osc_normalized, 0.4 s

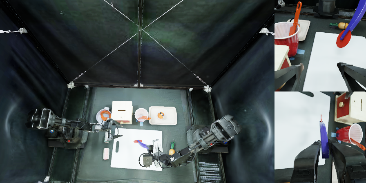R -94 -73 211, 35 56 -75, 87 11 49, 13. L 20 109 129, 3 -92 -39, -100 -6 6, 60. Camera -202 -13 1238, 43 2 -90, 3 -100 0

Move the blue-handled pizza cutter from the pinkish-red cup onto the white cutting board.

[-0.107, -0.008, -0.290, 0.000, -0.001, -0.011, 1.00, 0.000, 0.000, 0.000, 0.000, 0.000, 0.000, -1.00]
